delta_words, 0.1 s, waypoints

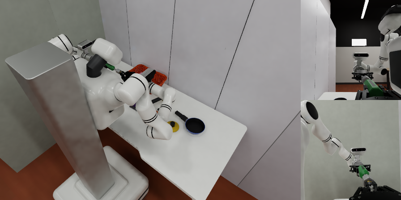R -164 708 906, -80 0 60, 60 0 80, 11. L -261 703 981, 79 -11 -61, -61 1 -79, 28. Camera 1027, 0 72 70, 100 0 0

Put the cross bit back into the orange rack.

R right 0 tipnear 1 close 11 L right 0 tipaway 0 close 28
